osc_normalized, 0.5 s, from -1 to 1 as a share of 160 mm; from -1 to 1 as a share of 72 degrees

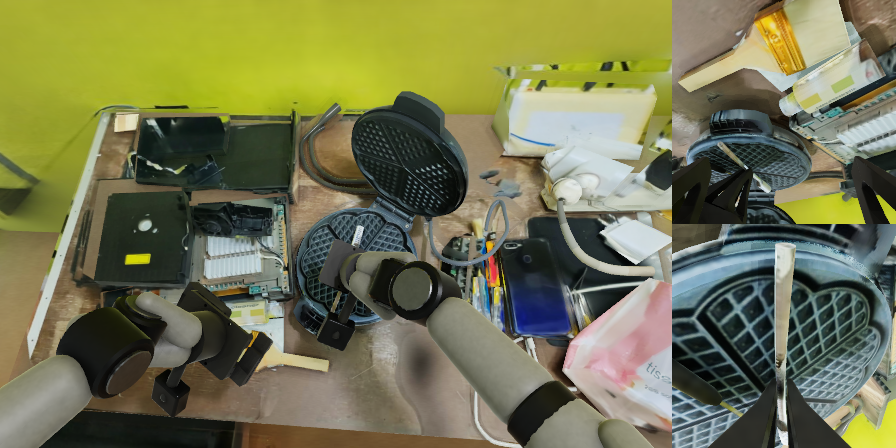R 562 75 62, 34 26 -90, 24 90 35, 6. L 450 214 131, 32 -20 -93, 54 84 0, 89. Camera 320 15 773, 41 11 -90, 7 -99 -9

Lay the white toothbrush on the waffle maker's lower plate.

[0.001, 0.007, 0.005, -0.003, 0.005, -0.008, 0.52, 0.000, 0.000, 0.000, 0.000, 0.000, 0.000, -1.00]
